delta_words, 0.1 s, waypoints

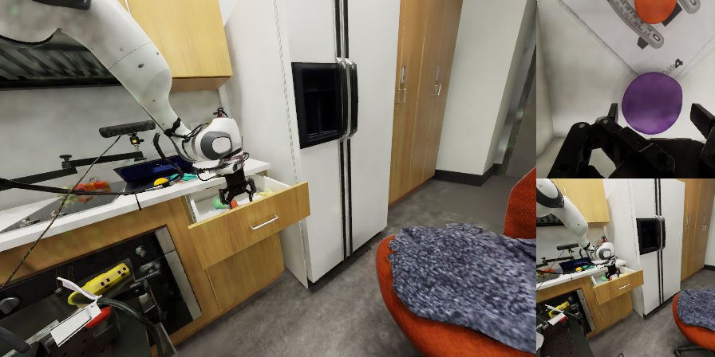R -158 311 621, -1 100 1, 83 0 55, 87. Camera 355, -5 31 95, 99 16 0

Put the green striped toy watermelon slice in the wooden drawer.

R left 30 up 70 away 20 tipaway 3 ccw 6 tipleft 4 open 1
